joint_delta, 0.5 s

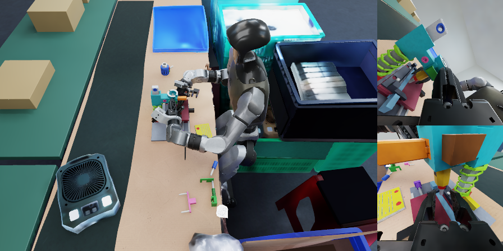R joints -12 -17 -2 -9 5 19 60, 285 -51 84, 46 85 -26, 88 -48 0, 26. L joints -52 43 -31 22 -90 53 -53, 297 5 184, 5 -99 10, -50 6 86, 0. Camera 260 737 948, -3 -61 -79, -100 5 0

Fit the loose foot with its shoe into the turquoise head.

R513488481491518496519501 L496507505497491509504500
